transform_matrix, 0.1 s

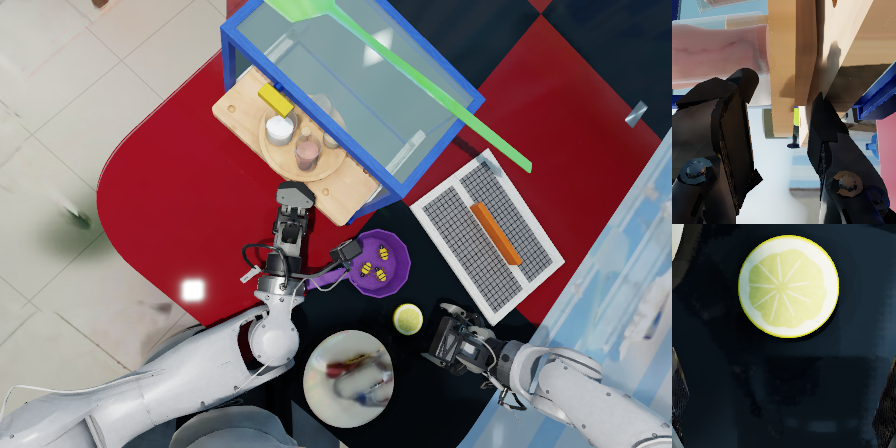R 173 -366 76, 24 48 -85, 89 -46 0, 92. L 429 -89 144, 99 -15 0, -1 -1 -100, 22. Camera 297 3 846, 10 -22 -97, -2 -97 22
right matrix: 0.386 0.890 0.244 0.173 0.752 -0.457 0.475 -0.366 0.534 0.000 -0.845 0.076; gripper: 0.092
left matrix: -0.154 -0.005 0.988 0.429 -0.988 -0.007 -0.154 -0.089 0.008 -1.000 -0.004 0.144; gripper: 0.022

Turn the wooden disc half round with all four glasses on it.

left matrix: -0.458 0.001 0.889 0.433 -0.889 -0.005 -0.458 -0.060 0.004 -1.000 0.003 0.147
